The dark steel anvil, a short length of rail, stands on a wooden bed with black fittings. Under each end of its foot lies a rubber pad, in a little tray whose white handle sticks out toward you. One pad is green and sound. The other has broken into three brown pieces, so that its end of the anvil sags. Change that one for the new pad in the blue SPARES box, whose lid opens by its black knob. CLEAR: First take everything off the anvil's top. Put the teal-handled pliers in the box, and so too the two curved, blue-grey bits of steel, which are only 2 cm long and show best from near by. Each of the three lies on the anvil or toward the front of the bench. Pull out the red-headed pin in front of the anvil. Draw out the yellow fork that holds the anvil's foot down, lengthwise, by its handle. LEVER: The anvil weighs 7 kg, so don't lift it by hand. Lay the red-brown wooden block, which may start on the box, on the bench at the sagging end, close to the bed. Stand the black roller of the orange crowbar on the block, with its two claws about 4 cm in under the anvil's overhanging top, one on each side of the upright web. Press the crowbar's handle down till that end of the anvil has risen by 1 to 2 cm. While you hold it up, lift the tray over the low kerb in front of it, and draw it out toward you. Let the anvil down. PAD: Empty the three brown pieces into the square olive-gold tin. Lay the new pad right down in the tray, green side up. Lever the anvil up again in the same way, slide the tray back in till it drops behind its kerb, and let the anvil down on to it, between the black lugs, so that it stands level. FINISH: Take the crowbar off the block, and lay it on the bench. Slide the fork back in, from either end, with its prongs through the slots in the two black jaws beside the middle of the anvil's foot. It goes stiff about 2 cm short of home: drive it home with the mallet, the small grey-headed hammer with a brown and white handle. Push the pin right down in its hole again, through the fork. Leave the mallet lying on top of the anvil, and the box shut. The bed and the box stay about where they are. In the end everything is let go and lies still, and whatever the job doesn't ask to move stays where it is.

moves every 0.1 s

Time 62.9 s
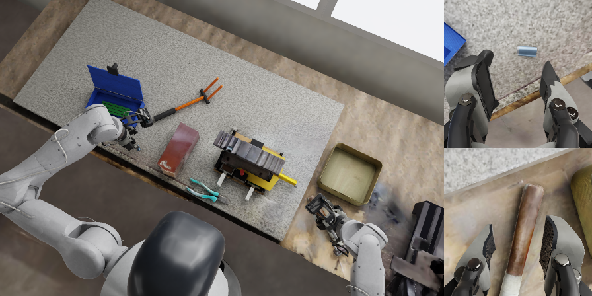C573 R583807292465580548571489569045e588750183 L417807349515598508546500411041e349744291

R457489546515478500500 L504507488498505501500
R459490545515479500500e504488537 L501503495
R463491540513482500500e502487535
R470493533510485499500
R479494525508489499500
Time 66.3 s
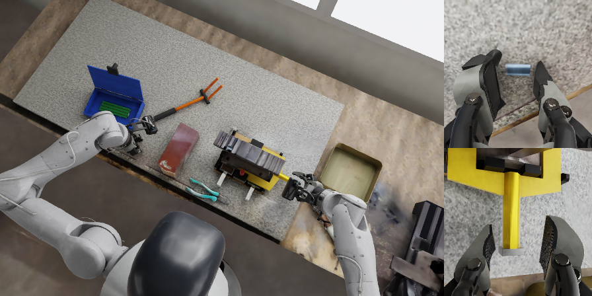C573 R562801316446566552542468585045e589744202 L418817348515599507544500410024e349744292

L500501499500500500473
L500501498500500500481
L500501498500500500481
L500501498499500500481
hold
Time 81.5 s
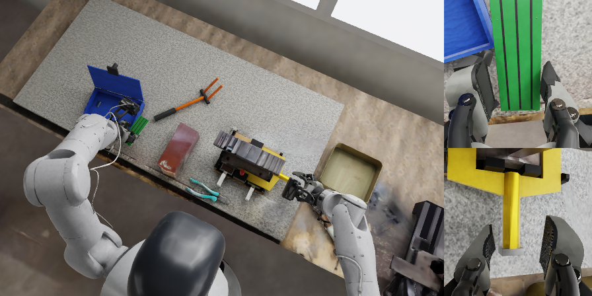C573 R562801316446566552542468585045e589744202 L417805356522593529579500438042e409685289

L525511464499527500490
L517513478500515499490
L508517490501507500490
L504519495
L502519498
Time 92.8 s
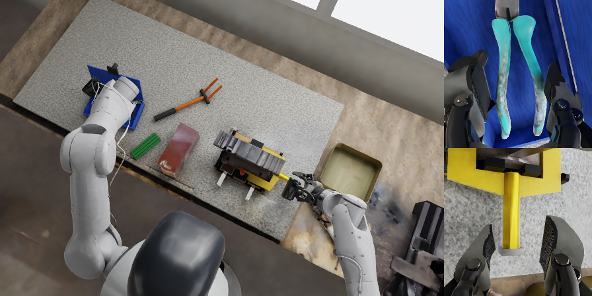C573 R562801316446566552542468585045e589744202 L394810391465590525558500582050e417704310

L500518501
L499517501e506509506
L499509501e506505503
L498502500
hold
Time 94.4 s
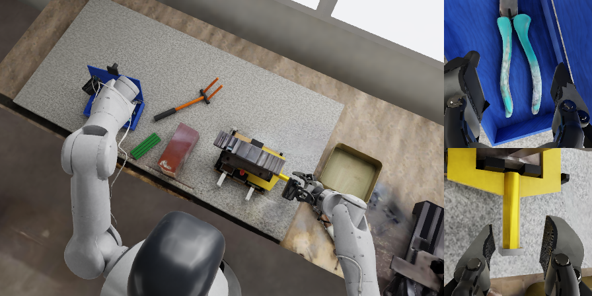C573 R562801316446566552542468585045e589744202 L396805390466590527561500579063e418701307

L539471483498516500500
L552477477497522500500
L560482472496525499500
L558481473497525499500
L558481473497525499500e514482469
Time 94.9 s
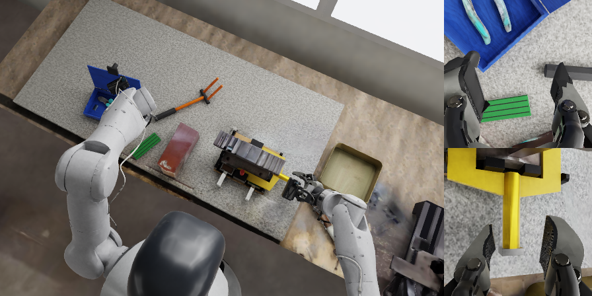C573 R562801316446566552542468585045e589744202 L423794378479592533587503549063e423690293

L557481473497525500500e513485471
L555482474497523500500
L555483475497522499500
L553484476497522500500
L552485476498521500500
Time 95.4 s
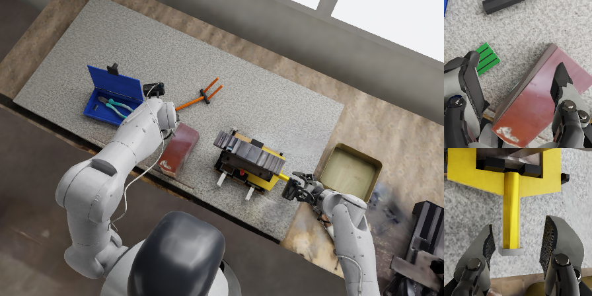C573 R562801316446566552542468585045e589744202 L451786365493594533599504510063e428684282

L558486474498523500500
L563485471497525500500
L566485471497524499500
L565486472498522499500
L562488473498521500500
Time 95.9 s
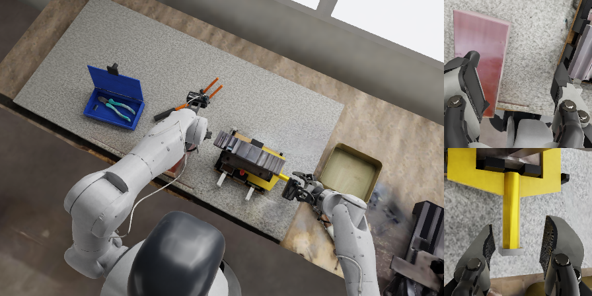C573 R562801316446566552542468585045e589744202 L482780350506596528595502470063e434684276

L561490474497520500500
L553492477498518500500e510506506
L546493480498516499500e507506508
L534495485498511499500
L524497490499507500500
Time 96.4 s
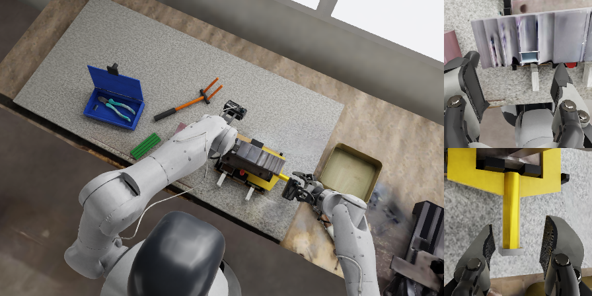C573 R562801316446566552542468585045e589744202 L505776340513597521584500446063e439687277

L511499495500504500500
L504499499e497500504
Le496500504
hold
hold
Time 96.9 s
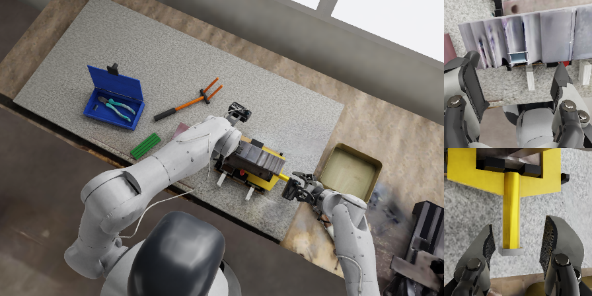C573 R562801316446566552542468585045e589744202 L507776339514597521583500444063e439687278

hold
hold
L500511500500495500477
L500521499500490500477
L500522496499493501485
L500515497
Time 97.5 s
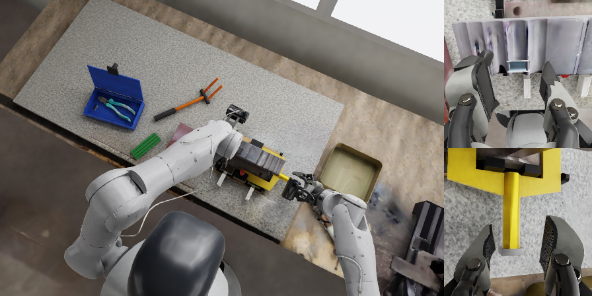C573 R562801316446566552542468585045e589744202 L507782339512597522588500452041e441689279

L500511499e496503511
L499511499e494503513
L500507498
L500503498
hold
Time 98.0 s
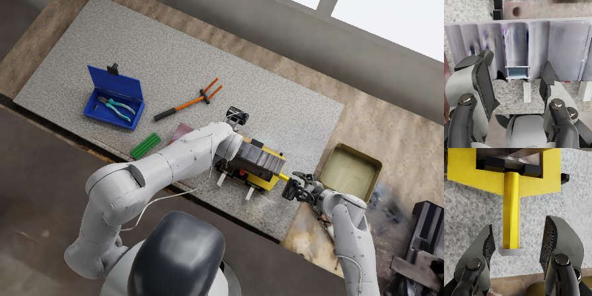C573 R562801316446566552542468585045e589744202 L507785339512597522588500452041e440689282

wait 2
L499502500
L499502500
L499502499
L499502499
L499502499
L499502499
L499502499
L499502499
L499502499
L499502499
L499502499500500500460
L499502499500500500460
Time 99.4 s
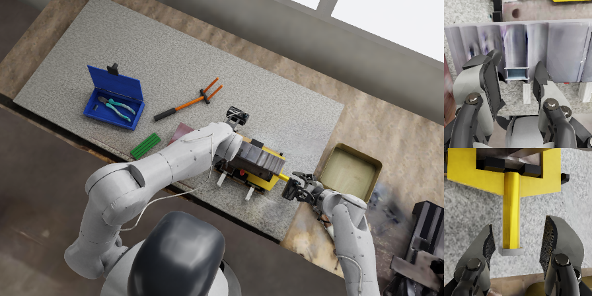C573 R562801316446566552542468585045e589744202 L507785339513597523588500452024e440689282

L498502499499500501473
L498502499499500501481
L499502499499500501481
L499502499499500500480
L499502499
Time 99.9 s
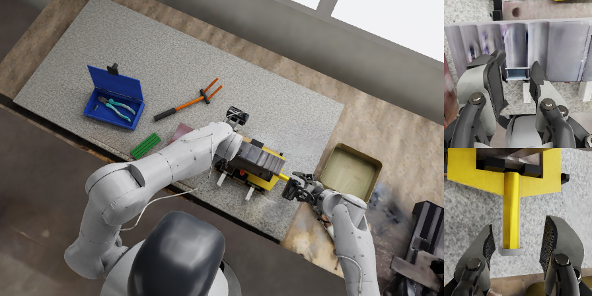C573 R562801316446566552542468585045e589744202 L507785339512597522588500452021e439689283

L499502499
L499502499
L499502499
L499502499
L499502499
L499502499
L499502499
L499502499
L499502499
L492492503500499501490
L484482506
L463489519503498499490
L446502528505497497490
L434512529504496499490
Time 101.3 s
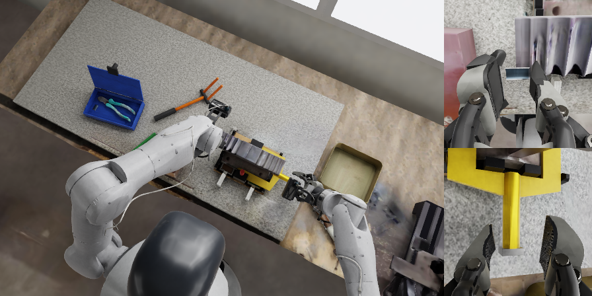C573 R562801316446566552542468585045e589744202 L490784346513596526589501454021e430686283

L436511528504496499490
L437510529504496498490
L436511529504496498490
L435511529504496498490
L436511529504496498490
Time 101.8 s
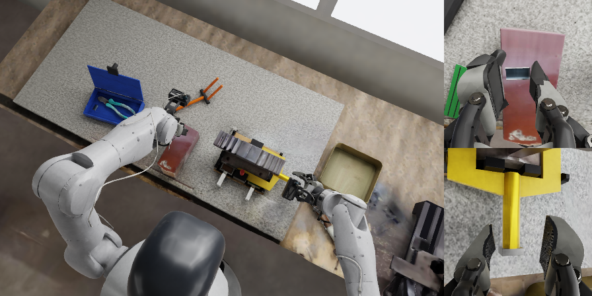C573 R562801316446566552542468585045e589744202 L459790361514593533591501459021e413684286

L436511530504496498490
L436512529504496498490
L435512529504496498490
L435512529504496499490
L434511531504496499490
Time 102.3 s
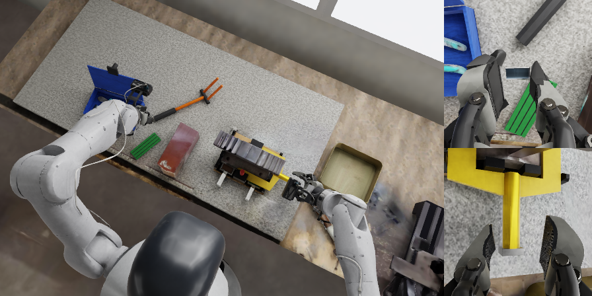C573 R562801316446566552542468585045e589744202 L427797375515591540593501463021e400688292

L434511531504496498490
L440514528504495498490
L446517525504496499490
L467519516
L484520508
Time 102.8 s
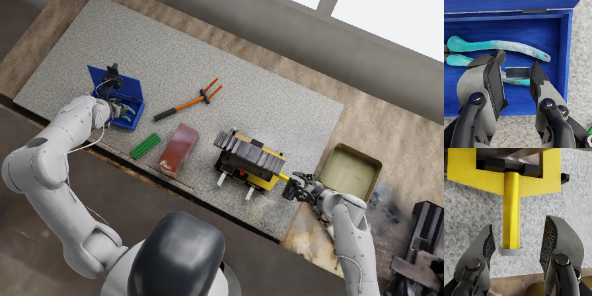C573 R562801316446566552542468585045e589744202 L404806385515588545595501468021e390696299

L497519503
L499519502
L499510502
L499502502
hold
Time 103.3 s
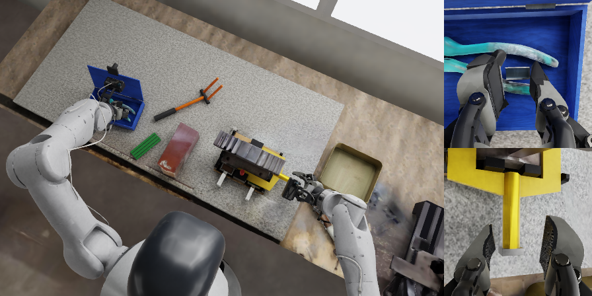C573 R562801316446566552542468585045e589744202 L403811386515588545595501468021e390699302

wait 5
L499499501500499500518
L499498501500499500518
L499498501500500500516
L499498501
L499498502
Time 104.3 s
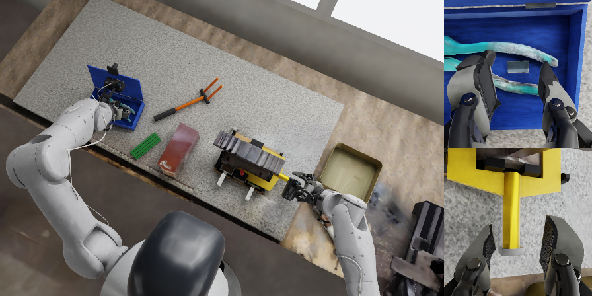C573 R562801316446566552542468585045e589744202 L403811386515588545595500468038e390699302

L499498502
L499498502
L499498502
L499498502
L499498502
L500498501
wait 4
L503484498
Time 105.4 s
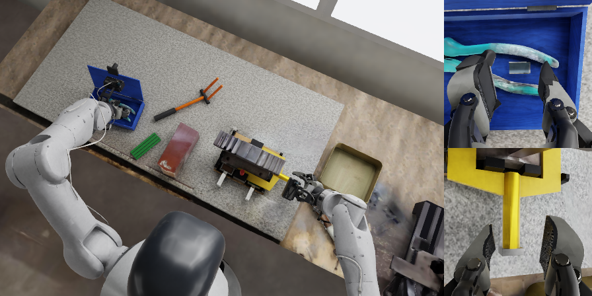C573 R562801316446566552542468585045e589744202 L403810386515588545595500468038e390698301

L507467496
L513448502500500500500
L516439506498500501500
L518434517497500502500
L520435524497501502500
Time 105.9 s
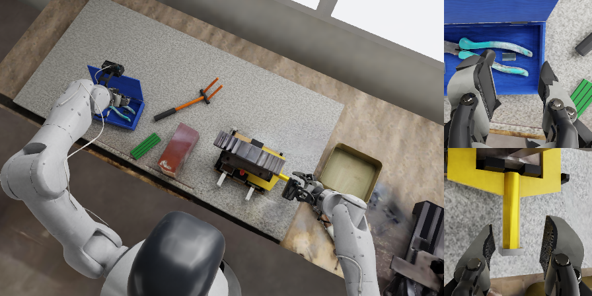C573 R562801316446566552542468585045e589744202 L409784388513591539595501469038e394691294

L520454535498501501500
L519472542
L518491547
L518499551
L515511544
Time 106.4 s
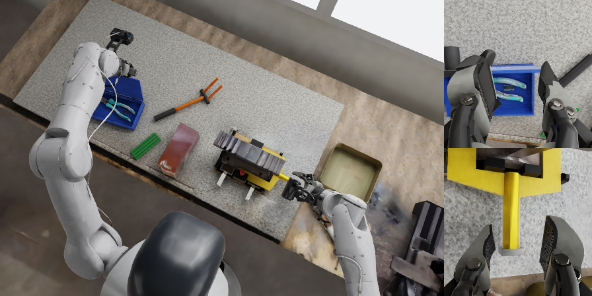C573 R562801316446566552542468585045e589744202 L418774409512592538595501468038e402700306

L512518536
L506527518
L501532504
L494518481
L488503464
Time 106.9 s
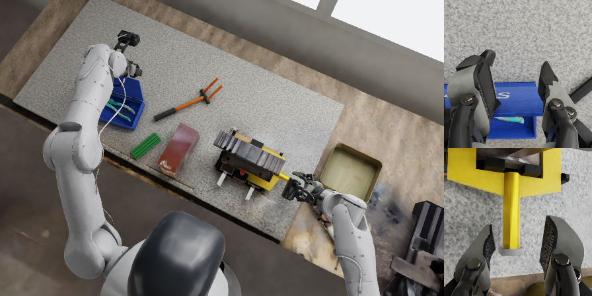C573 R562801316446566552542468585045e589744202 L419784411512592538595501468038e404706311

L487495458
L487500457
L487509457
L487513458
L488520460
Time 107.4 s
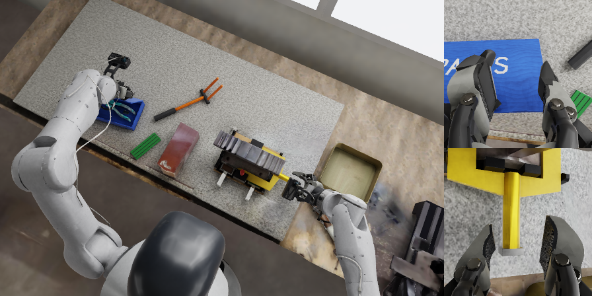C573 R562801316446566552542468585045e589744202 L412787391512591539595501468038e397692297

L489524464
L490532469
L491536473
L494532480
L497526487
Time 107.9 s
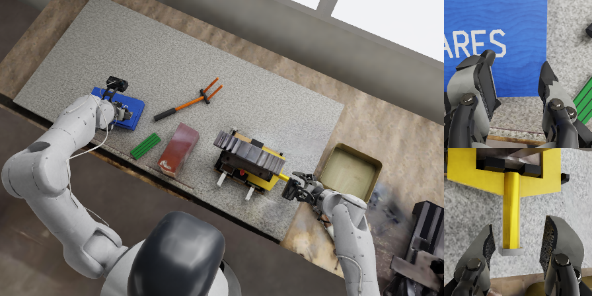C573 R562801316446566552542468585045e589744202 L408802378512591539595501468038e393691294

L498521494
L498518495
L499510497
L500504498
hold
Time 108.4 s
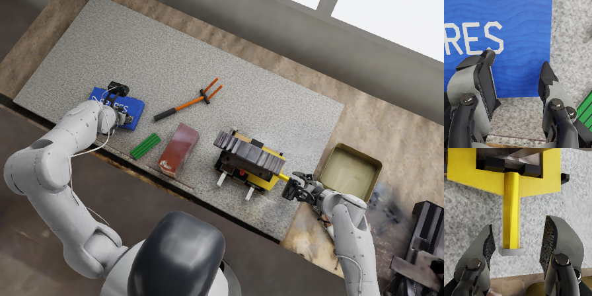C573 R562801316446566552542468585045e589744202 L408807377512592538595501468038e393693296

hold
L500503500
L500504500
L501503500
hold
L504487498
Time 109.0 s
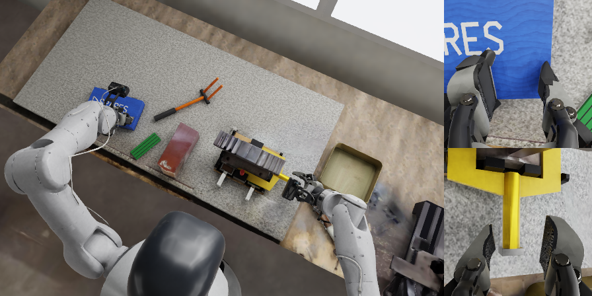C573 R562801316446566552542468585045e589744202 L408807376512592538595501468038e393692296

L508474496
L524471489503508498500
L538476480505515496500
L550486470506520495500
L556490467508523494500
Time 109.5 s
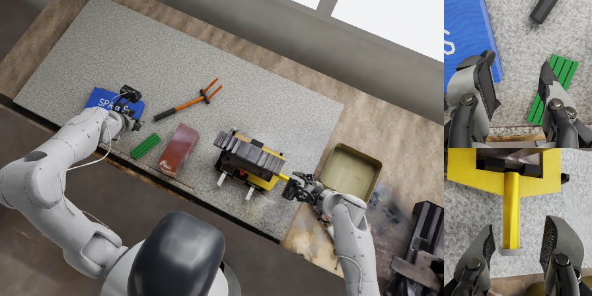C573 R562801316446566552542468585045e589744202 L424797367526588541585499448038e393686287

L557494463507523494500
L555494465507522495500
L557494465506519495500
L558495464505517495500
L560496464504513497500
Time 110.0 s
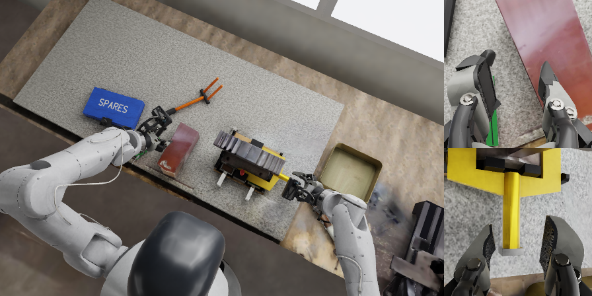C573 R562801316446566552542468585045e589744202 L453794350547580538563500423038e395684282

L560498465502510498500
L563499463501508498500
L562500464500506499500
L561501465500506499500
L559501467500505499500e528502508
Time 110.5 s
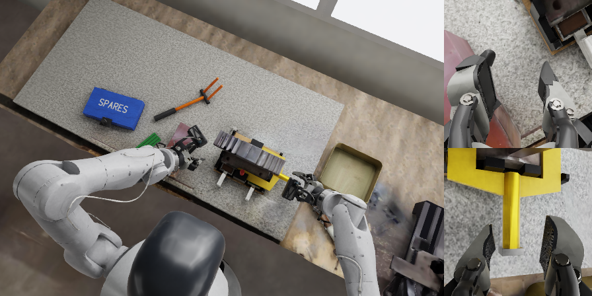C573 R562801316446566552542468585045e589744202 L482794333552578535555500417038e407683284

L559500468501504500500
L561500469501504500500
L555501471500504500500
L548501475
L534500482500502500500
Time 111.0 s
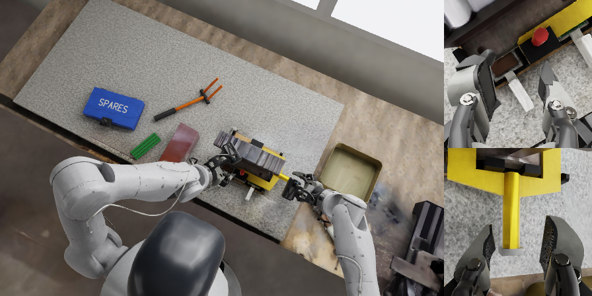C573 R562801316446566552542468585045e589744202 L508794320554577533551501414038e422685285

L525500487
L512501494
L505501497
hold
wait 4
R495508503 L506507504
